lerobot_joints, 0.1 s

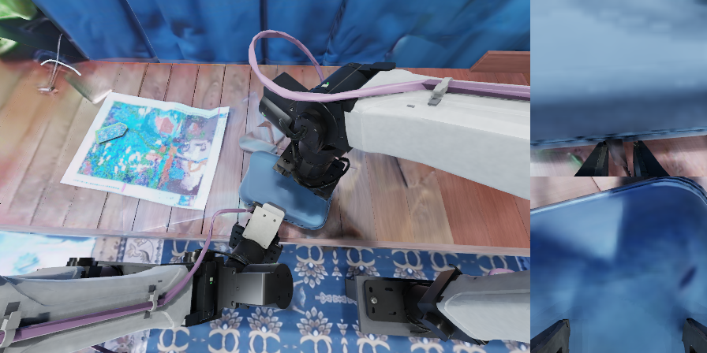R joints 46 101 72 -60 0 77, 222 -84 98, 1 0 -100, -51 -86 -1, 62. L joints -85 103 36 12 -44 -48, 144 -16 39, 72 -34 -60, -41 -91 2, 13. Camera 59 -21 529, 36 4 -93, 5 -100 -2
{"right_j1.pos": 45.9, "right_j2.pos": 101.1, "right_j3.pos": 71.6, "right_j4.pos": -59.8, "right_j5.pos": 0.4, "right_j6.pos": 76.6, "right_grip.pos": 69, "left_j1.pos": -85.1, "left_j2.pos": 103.3, "left_j3.pos": 35.5, "left_j4.pos": 11.6, "left_j5.pos": -43.9, "left_j6.pos": -47.8, "left_grip.pos": 15}

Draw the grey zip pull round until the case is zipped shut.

{"right_j1.pos": 45.6, "right_j2.pos": 103.1, "right_j3.pos": 71.0, "right_j4.pos": -58.6, "right_j5.pos": 0.2, "right_j6.pos": 76.4, "right_grip.pos": 69, "left_j1.pos": -85.6, "left_j2.pos": 104.9, "left_j3.pos": 36.4, "left_j4.pos": 10.1, "left_j5.pos": -45.6, "left_j6.pos": -47.9, "left_grip.pos": 14}
